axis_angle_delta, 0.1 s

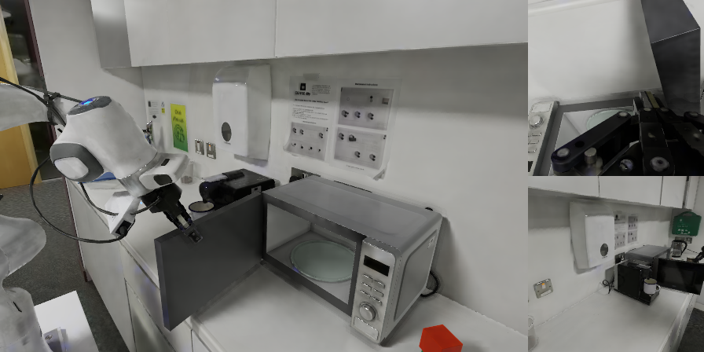R 363 -258 240, 48 -8 -87, 15 99 0, 0. Camera 97 -785 576, 63 71 -31, 75 -66 2

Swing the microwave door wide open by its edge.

position: 0.4 1.4 1.0; rotation: 0.21 -0.94 0.25 0.8; gripper: 0.0
